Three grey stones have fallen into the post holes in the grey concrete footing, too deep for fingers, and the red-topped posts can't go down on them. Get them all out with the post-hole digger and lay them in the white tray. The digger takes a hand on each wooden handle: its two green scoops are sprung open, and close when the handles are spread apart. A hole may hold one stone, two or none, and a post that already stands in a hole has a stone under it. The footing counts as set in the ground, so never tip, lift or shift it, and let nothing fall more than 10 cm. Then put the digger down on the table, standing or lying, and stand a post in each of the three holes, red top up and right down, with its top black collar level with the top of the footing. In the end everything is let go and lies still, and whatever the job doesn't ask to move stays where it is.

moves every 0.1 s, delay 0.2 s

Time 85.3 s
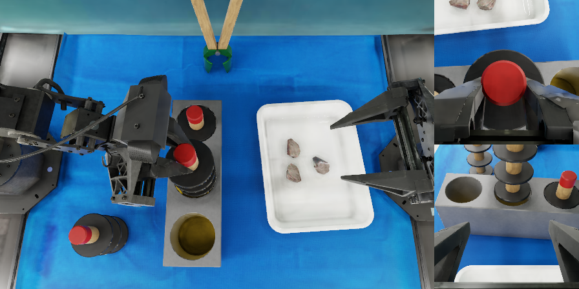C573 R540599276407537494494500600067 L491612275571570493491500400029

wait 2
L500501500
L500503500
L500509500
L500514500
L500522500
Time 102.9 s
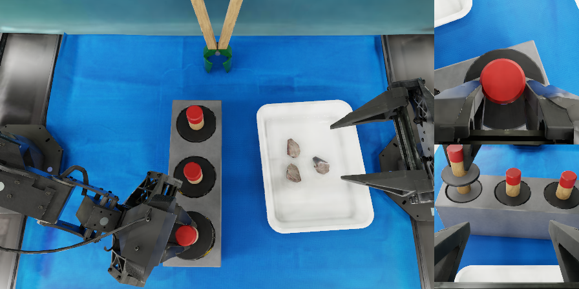C573 R540599276407537494494500600067 L490629247568569477466503406029

L500517500
L500515500
L499516500
L500514500
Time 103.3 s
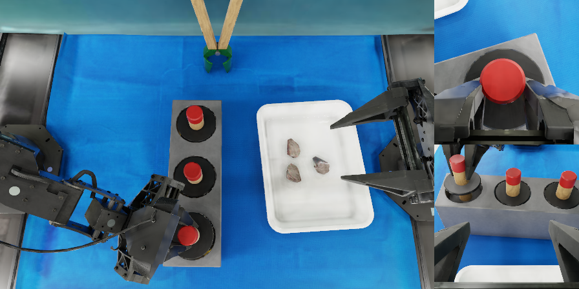C573 R540599276407537494494500600067 L490634247568569477466503406029

L500514500
L499513500
L500511500
L500509499
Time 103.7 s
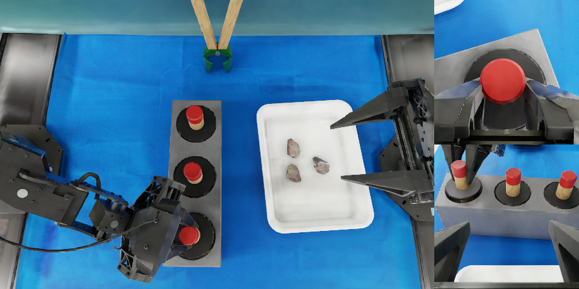C573 R540599276407537494494500600067 L490637247568569477466503406029

L500507500
L500506500
L499506500
L499505500
